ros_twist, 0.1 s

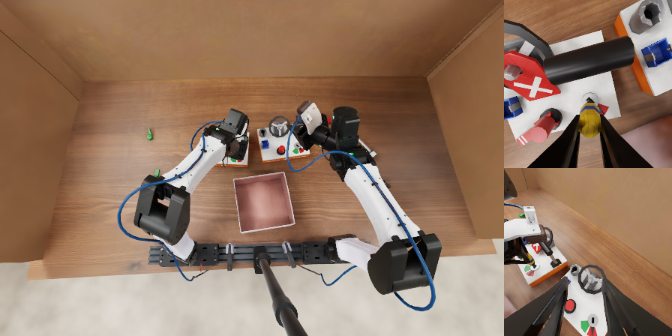R 392 -111 244, 67 57 -47, 69 -72 10, 39. L 362 86 103, 28 -8 -96, -31 -95 -1, 22. Camera 31 33 899, 31 -1 -95, -2 -100 0

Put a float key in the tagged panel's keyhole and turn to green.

right_twist: {linear: {x: 0.000, y: 0.000, z: 0.000}, angular: {x: 0.00, y: 0.00, z: 0.00}}
right_gripper: {position: 0.040}
left_twist: {linear: {x: 0.003, y: -0.001, z: -0.005}, angular: {x: -0.08, y: -0.03, z: 0.03}}
left_gripper: {position: 0.000}
